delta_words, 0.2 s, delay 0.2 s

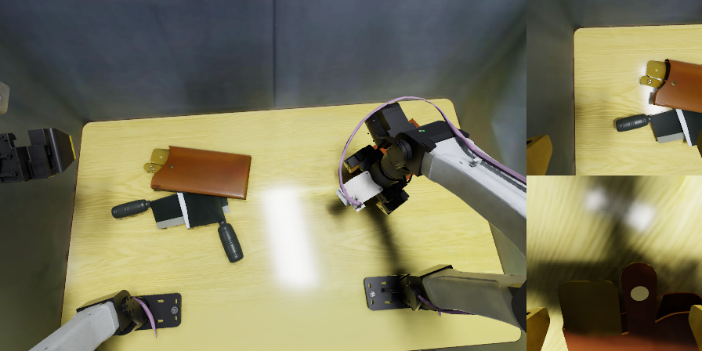R 246 651 166, -4 100 -3, -57 1 82, 93. L -354 401 156, -4 88 46, 99 -1 10, 94. Camera 697, 0 96 28, 100 0 0

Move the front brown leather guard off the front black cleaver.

R right 8 up 62 near 3 cw 4 tipleft 1 open 1 L right 4 down 14 away 6 tipnear 2 ccw 5 tipright 2 open 1
